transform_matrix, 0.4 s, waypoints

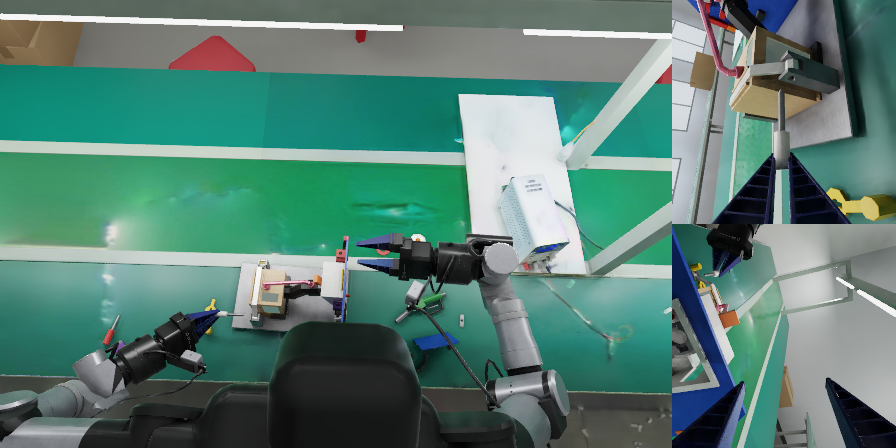R 394 -69 265, 4 99 -11, 20 10 98, 69. L 294 272 84, 59 -73 -35, -51 0 -86, 13. Camera 30 -11 1227, 41 0 -91, 3 -100 1
right matrix: -0.980 0.196 0.042 0.394 0.062 0.098 0.993 -0.069 0.191 0.976 -0.108 0.265; gripper: 0.069
left matrix: -0.628 -0.510 0.588 0.294 -0.686 0.004 -0.728 0.272 0.369 -0.860 -0.352 0.084; gripper: 0.013

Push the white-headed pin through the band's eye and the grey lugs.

right matrix: -0.980 0.197 0.042 0.394 0.062 0.097 0.993 -0.069 0.191 0.976 -0.107 0.265; gripper: 0.070
left matrix: -0.641 -0.499 0.584 0.293 -0.680 0.015 -0.733 0.268 0.357 -0.867 -0.349 0.075; gripper: 0.000
